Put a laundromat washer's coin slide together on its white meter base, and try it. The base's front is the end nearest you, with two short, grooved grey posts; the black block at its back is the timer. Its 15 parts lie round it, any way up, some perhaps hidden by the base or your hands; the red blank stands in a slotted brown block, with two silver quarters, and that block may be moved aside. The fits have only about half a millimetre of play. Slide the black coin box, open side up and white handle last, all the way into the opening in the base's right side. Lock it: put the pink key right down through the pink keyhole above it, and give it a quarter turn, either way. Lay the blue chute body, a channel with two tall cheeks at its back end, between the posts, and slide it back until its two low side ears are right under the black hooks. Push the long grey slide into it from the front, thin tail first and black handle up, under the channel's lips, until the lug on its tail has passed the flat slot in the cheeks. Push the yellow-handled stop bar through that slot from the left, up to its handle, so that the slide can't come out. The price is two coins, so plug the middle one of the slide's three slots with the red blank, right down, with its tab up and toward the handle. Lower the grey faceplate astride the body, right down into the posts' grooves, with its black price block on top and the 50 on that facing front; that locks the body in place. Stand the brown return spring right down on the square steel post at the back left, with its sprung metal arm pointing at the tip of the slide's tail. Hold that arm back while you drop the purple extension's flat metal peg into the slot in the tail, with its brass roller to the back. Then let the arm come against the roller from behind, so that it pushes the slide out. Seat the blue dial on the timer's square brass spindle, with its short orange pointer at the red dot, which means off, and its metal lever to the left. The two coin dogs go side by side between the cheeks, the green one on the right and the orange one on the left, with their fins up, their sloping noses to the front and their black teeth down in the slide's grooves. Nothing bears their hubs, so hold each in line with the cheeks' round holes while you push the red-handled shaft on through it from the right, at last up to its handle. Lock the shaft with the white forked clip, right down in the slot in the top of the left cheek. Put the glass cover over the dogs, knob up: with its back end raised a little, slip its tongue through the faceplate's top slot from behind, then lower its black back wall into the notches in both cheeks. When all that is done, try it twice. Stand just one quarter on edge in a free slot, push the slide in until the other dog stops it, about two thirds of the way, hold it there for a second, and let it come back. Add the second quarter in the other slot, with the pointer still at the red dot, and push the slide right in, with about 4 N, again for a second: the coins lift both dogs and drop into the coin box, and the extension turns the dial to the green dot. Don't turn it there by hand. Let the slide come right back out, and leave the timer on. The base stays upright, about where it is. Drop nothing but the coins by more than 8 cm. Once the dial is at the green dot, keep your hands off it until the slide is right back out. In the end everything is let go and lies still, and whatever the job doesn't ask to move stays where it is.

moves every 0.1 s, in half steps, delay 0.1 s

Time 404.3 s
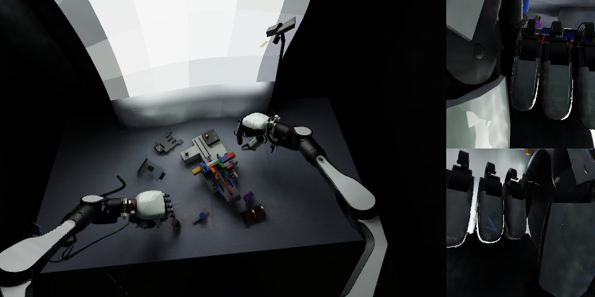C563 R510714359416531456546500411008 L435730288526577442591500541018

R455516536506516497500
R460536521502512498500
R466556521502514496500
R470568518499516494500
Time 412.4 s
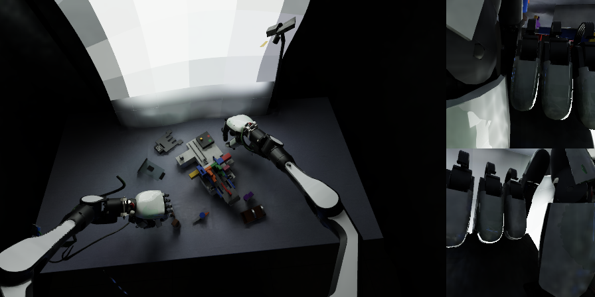C563 R498730367412540475528502404007 L434731288527577442590500543017

R565450493509490493500 L458516565502460504490
R591434490511488489500 L447520584502446504490
R604426483511486487500 L440522591502440504490
R611426471511486485500 L463516557502462502490
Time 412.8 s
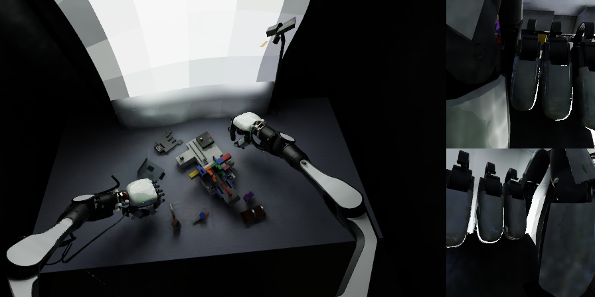C563 R510720363418547468538505408007 L424734304543578456570501571017

R611426465511486485500 L486508521500486502490
R608432453511486485500 L504504500
R607436447511486485500 L504502498
R604442436507488485500
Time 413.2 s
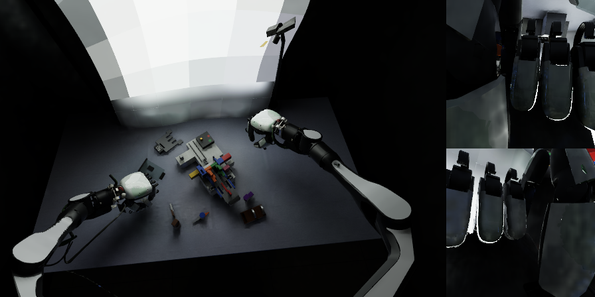C563 R528709354427557463549506413007 L422735307545579459565502576017

R602448430505488482500
R599452424506490480500
R593456419506490480500
R588460413506492480500
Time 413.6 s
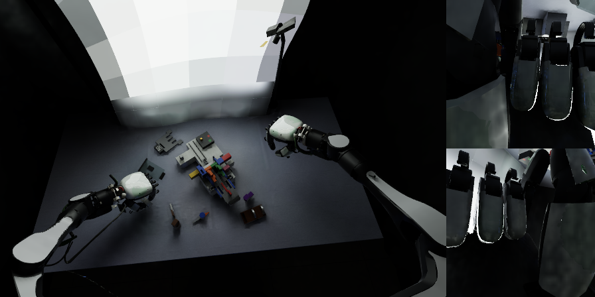C563 R543702342437566459556501417007 L422735307545579458565502576017

R586464409506492480500
R582470404504494478500
R580474402502496478500
R577476400504496476500
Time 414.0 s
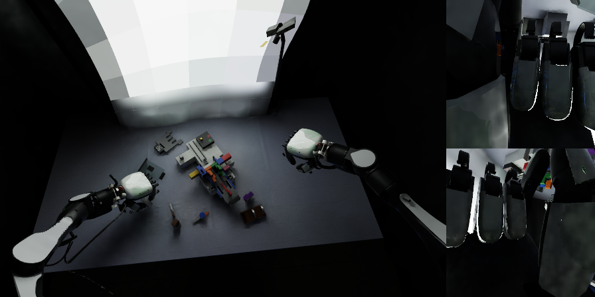C563 R559697323452576456561493421007 L422735307545579458565502576017

R573478396504498476500
R546486434503500486500
R520492472
R506496495
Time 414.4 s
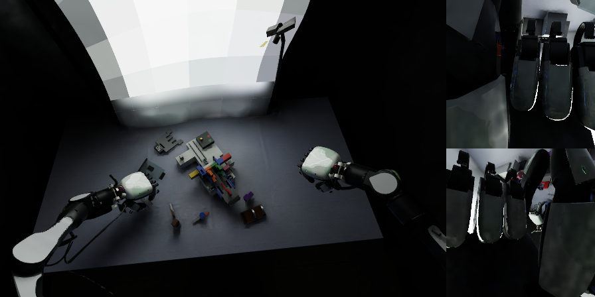C563 R568694310460581457561488422007 L422735307545579458565502576017

hold
hold
hold
hold
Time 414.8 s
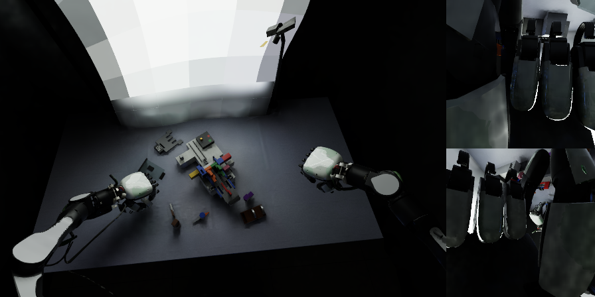C563 R569694310460581457561488421007 L422735307545579458565502576017

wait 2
L500502500500502498490
L502506500
L502514502
L500516500502502500490
L500518500502504498490
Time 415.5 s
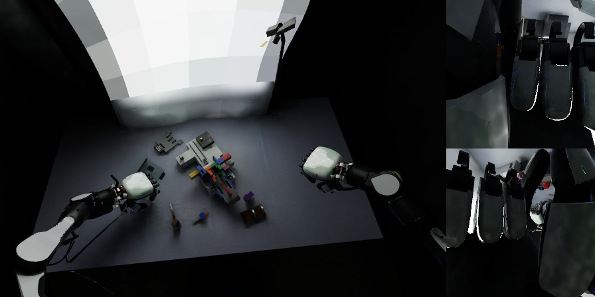C563 R568694310460581457561488421007 L423736307546578458566502575017

L502514500
L502516502
L502516502
L500514500
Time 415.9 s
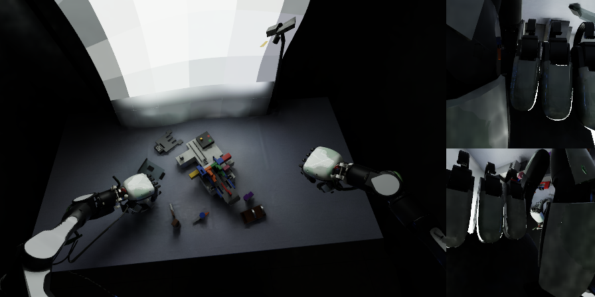C563 R568694310460581457561488421007 L423739307546578458567501574017

L498506500
L498504498
L498504500
L498504500
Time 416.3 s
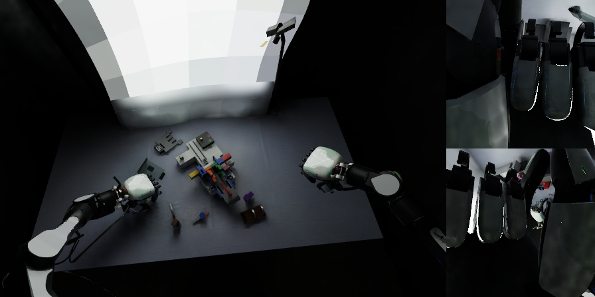C563 R568694310460581457561488421007 L423740307547578458567500574017

L498504498
L498504498
hold
hold
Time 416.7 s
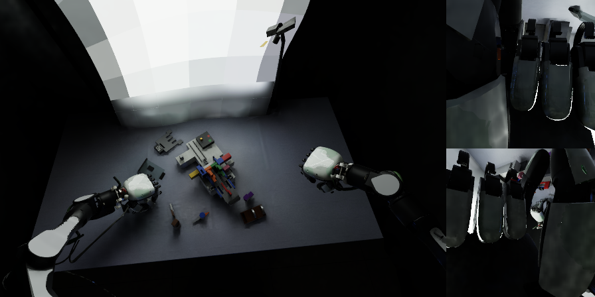C563 R568694310460581457561488421007 L423740307547578458567500574017

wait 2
L498502498498500500524
L498502498498500500524
L498502500500500502520
L498502498500502502512
L496502496498502502508
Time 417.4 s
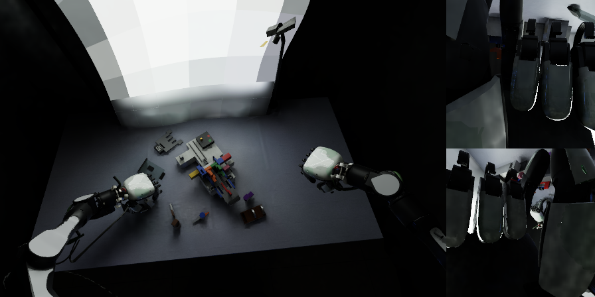C563 R568694310460581457561488421007 L424740308547578459567499574028

L496502496498500502507
L498502496500500502506
L498502498500500500506
L498502498498500500505
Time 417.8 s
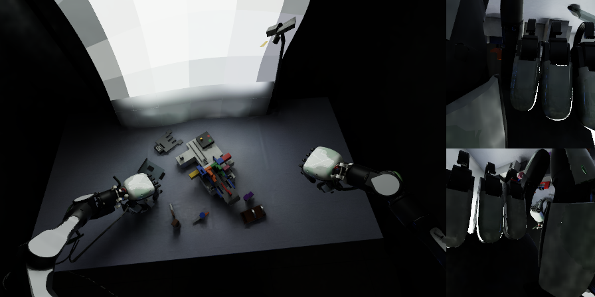C563 R568694310460581457561488421007 L423740308547578458567499574030

L500498500498500500505
L502494500500502500505
L500482504502500500505
L500470506502500498505
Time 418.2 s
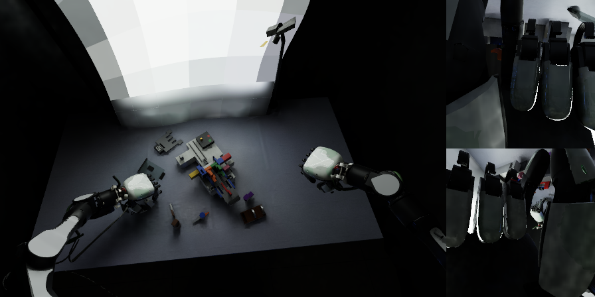C563 R568694310460581457561488421007 L423740307546578457568501574031

L499444512502498496505
L500420520504498494500
L498432524506496495500
L498460520506496495500
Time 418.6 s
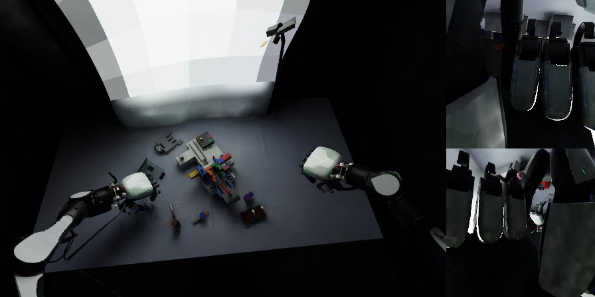C563 R568694310460581457561488421007 L421732307544579456568503573032

L503480512504498494500
L511484509503498492500
L511484509503498492500
L511482511503498492500
L509486509502498494500
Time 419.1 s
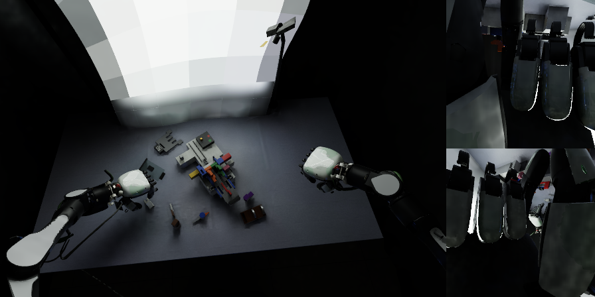C563 R568694310460581457561488421007 L421731307544578457568503573032

L505492506
L502496502
hold
hold
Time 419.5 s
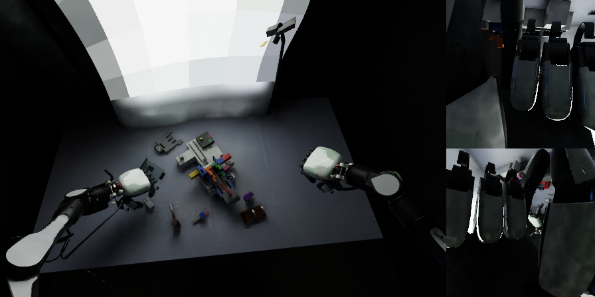C563 R568694310460581457561488421007 L422730308546578457567501574032

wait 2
L502500498506502504500
L504500496509502509500
L507502487517502517500
L510504481526504526500
L514502473528504530500
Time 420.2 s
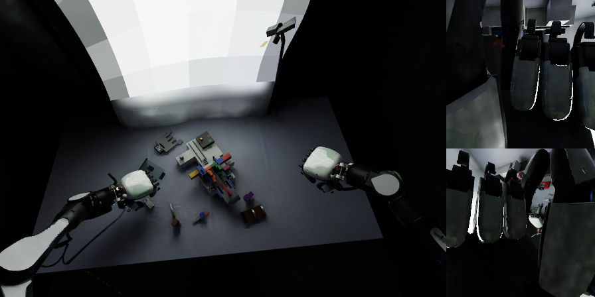C563 R568694310460581457561488421007 L423730308534589469571498571032

L517502469527502532500
L519502469526502530500
L519502467524502526500
L521506470522502524500
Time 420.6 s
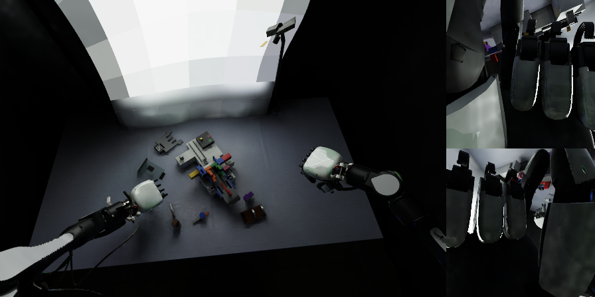C563 R568694310460581457561488421007 L425730305512599488574499567032

L525510468520500522500
L520508476509498509500
L514508481
L502504496
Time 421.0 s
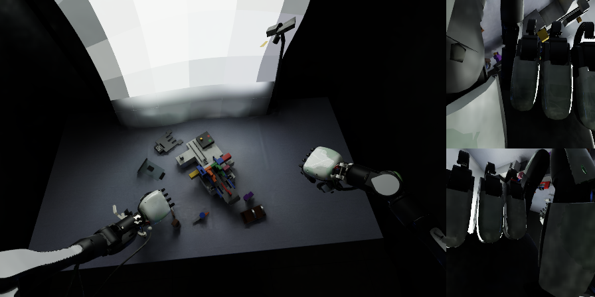C563 R568694310460581457561488421007 L429732300500600500575500566032

hold
hold
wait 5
L494510505
L487520513500500502500
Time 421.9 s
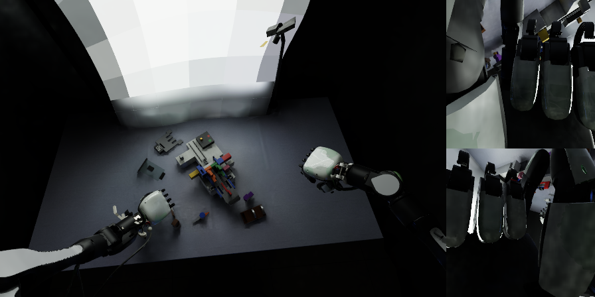C563 R568694310460581457561488421007 L428732301501600500574500567032

L483534517
L484542519
L489538513
L495530512
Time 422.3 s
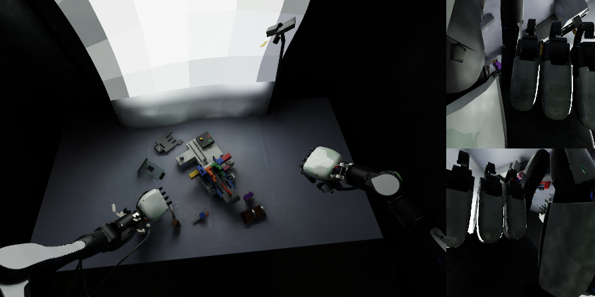C563 R568694310460581457561488421007 L424737304499600500574501567032

L500518506500502500466
L502508502500502500466
L504504498500502500481
L504502498500500500486
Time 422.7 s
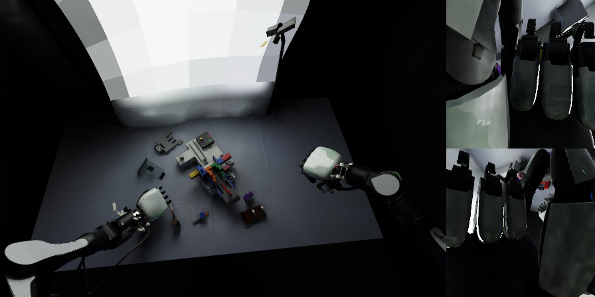C563 R568694310460581457561488421007 L424740305500600500574500567018

L504502498500500500486
L504502498500502500486
L504498500
L504494500
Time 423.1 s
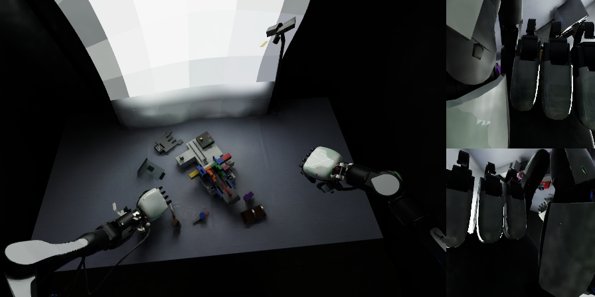C563 R568694310460581457561488421007 L424740305500600501575500567018

L502484500
L502472500
L498452502
L496436504
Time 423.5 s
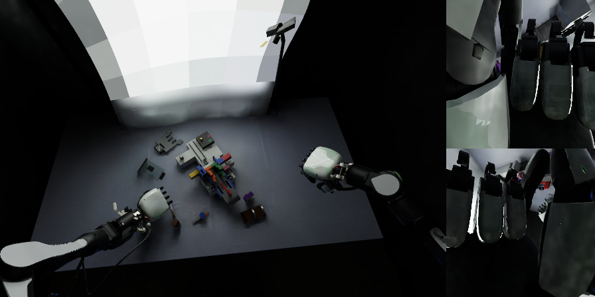C563 R568694310460581457561488421007 L425736305500600499575500566018

L494454503
L492476503
L494494500
hold
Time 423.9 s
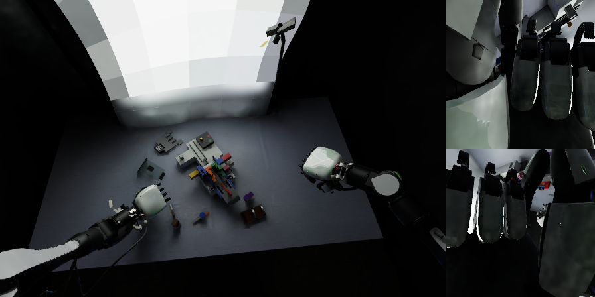C563 R568694310460581457561488421007 L425730305500600501575500567018

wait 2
L507496507500494494490
L513494511499490486490
L529486518498480470490
L540478525497474460490
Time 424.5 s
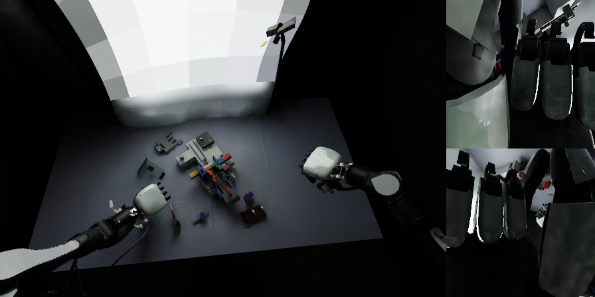C563 R568694310460581457561488421007 L426730306506600499571496570018

L551470534496468450490
L557468537496464446490
L561466535497464444490
L566468532495464441490
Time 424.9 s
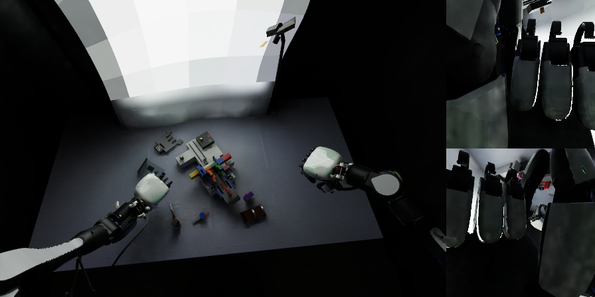C563 R568694310460581457561488421007 L436725312540592501548478585018

L566468532493462441490
L568468532493462441490
L566468532495462441490
L566470532495462439490
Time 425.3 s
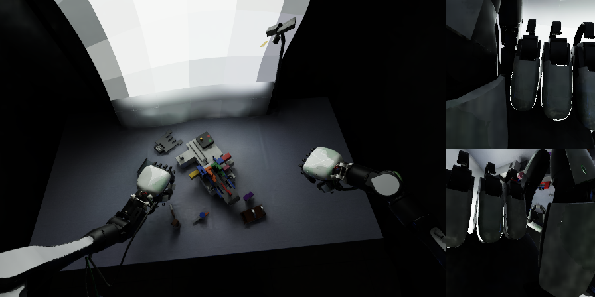C563 R568694310460581457561488421006 L449718319574566515508469595018

L566470532493462439490
L566470532493464441490
L568470532493464441490
L568470530493462441490
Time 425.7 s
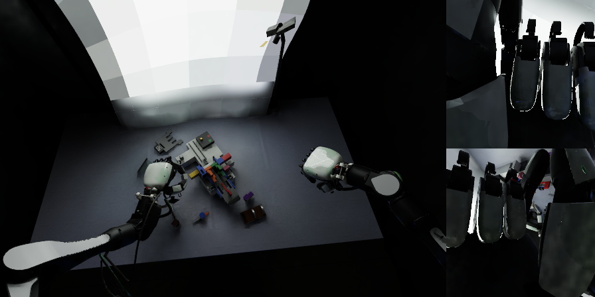C563 R568694310460581457561488421006 L459712325587538532476475594018

L564476529495464443490
L558482529494468447490
L546500522495476461490
L535512517496482474490
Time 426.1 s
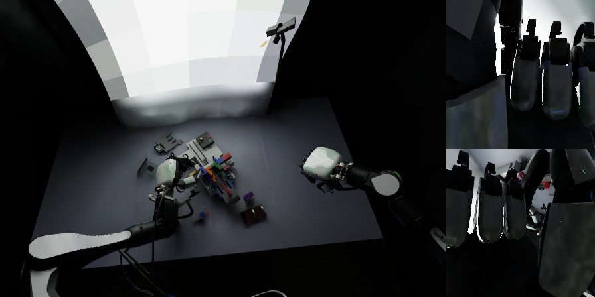C563 R568694310460581457561488421006 L470708330585507552449493586018

L517512509499490486490
L508506503500496494490
hold
L498498504
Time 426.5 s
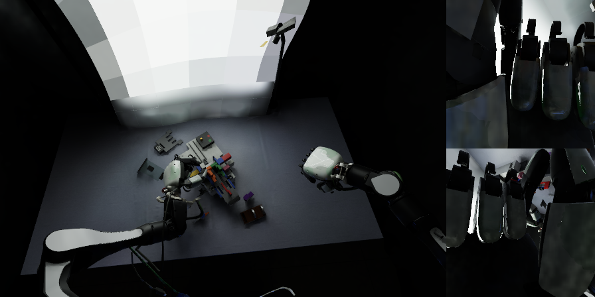C563 R568694310460581457561488421006 L474709331583499556444499583018

L498498504
L496498504
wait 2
L500502496498500502490
L503506492
L499508490
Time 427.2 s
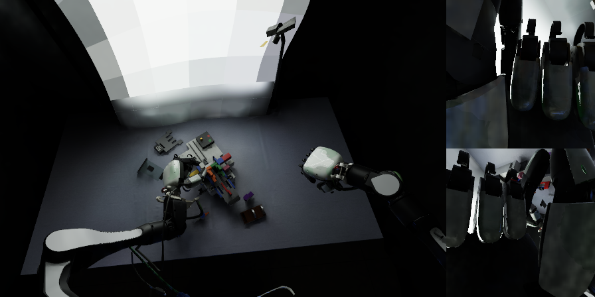C563 R568694310460581457561488421006 L473709332582500557443499582018

L497508488502500504490
L499506490
L502500494
hold
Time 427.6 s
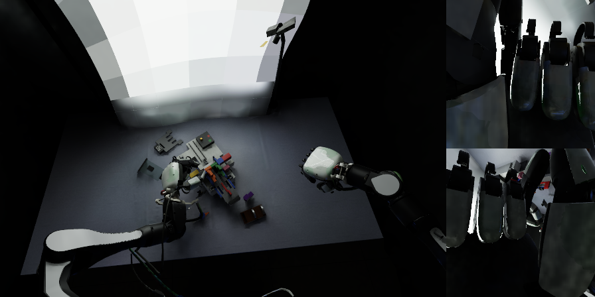C563 R568694310460581457561488421006 L472710330582501558442497582018

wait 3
L500502502
L498504506500500498490
L500504506
L498506504
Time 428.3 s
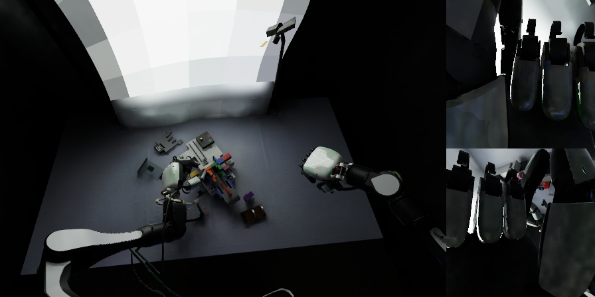C563 R568694310460581457561488421006 L472710331582501558442497582018

L500508500
L500510500
L500510500
L500510500
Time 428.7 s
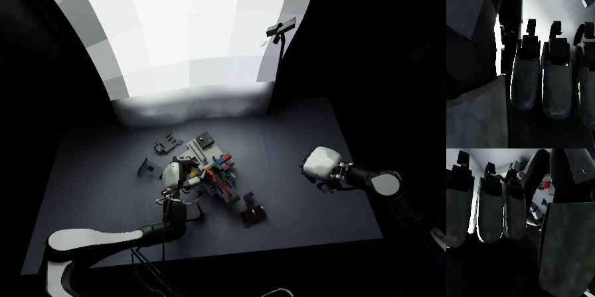C563 R568694310460581457561488421006 L472712331582500557443497582018

L500508500
L500506502
L500506500
L500506500
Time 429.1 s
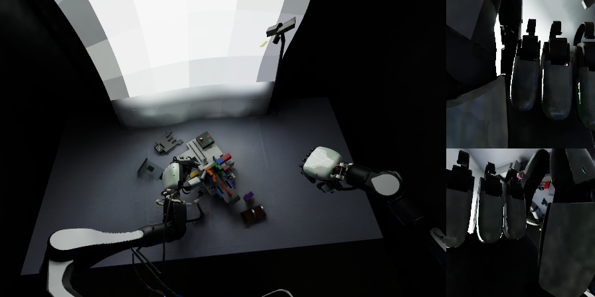C563 R568694310460581457561488421006 L472712331582499557443497582018

L500504502
L500506500
L500504500
L500504500
L500504500
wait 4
L502504498500500498490
L502504498504500496490
L496504500
L494504500
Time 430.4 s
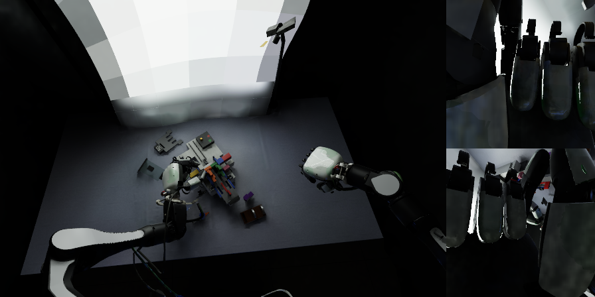C563 R568694310460581457561488421006 L472712331582497558442496582018

L500502502
L506500502
L504504500
L500508496
